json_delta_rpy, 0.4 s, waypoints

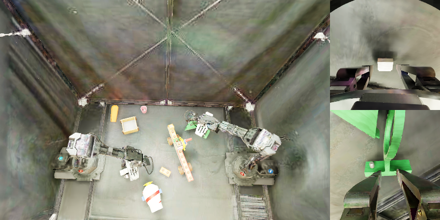R 229 -248 78, 13 -20 -97, 85 -48 22, 21. L -41 243 25, -18 47 -86, -93 -37 -1, 48. Camera -219 11 1244, 44 0 -90, 3 -100 2

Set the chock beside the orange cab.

{"right": {"rotation": {"roll": 0.1, "pitch": 0.0, "yaw": -0.1}, "grip": 0.43}, "left": {"position": {"x": -2.9, "y": 5.6, "z": -10.6}, "rotation": {"roll": -0.2, "pitch": 0.5, "yaw": -0.4}, "grip": 0.93}}
